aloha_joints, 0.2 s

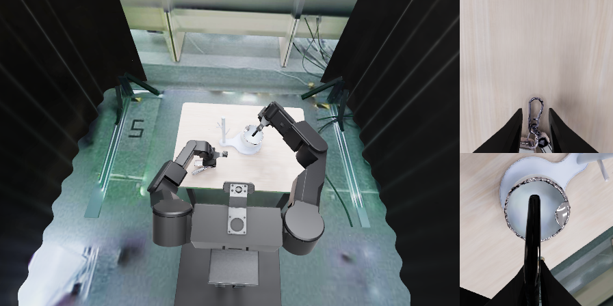R joints -74 17 77 -52 67 60 -50, 626 -139 200, 19 22 -96, 52 80 28, 11. L joints 37 -19 -38 64 28 -66 -66, 448 116 43, 0 -29 -96, -100 -3 0, 28. Camera -183 31 1300, 49 0 -87, 4 -100 2
[0.641, -0.338, -0.655, 1.115, 0.497, -1.160, -1.149, 0.28, -1.299, 0.291, 1.337, -0.904, 1.161, 1.051, -0.872, 0.11]

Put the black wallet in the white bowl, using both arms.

[0.641, -0.338, -0.655, 1.115, 0.497, -1.160, -1.149, 0.29, -1.278, 0.264, 1.343, -0.872, 1.161, 1.035, -0.869, 0.00]
